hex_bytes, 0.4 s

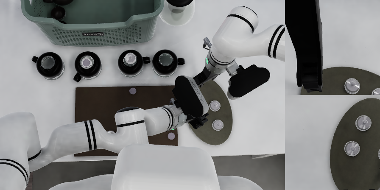R 175 931 276, 0 100 0, -86 0 -52, 33. L 159 953 197, 56 78 27, 45 -1 -89, 29. Camera 1014, 0 97 24, 100 0 0

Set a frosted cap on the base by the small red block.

8008008008008008006D58007E97F48097FD80F97A
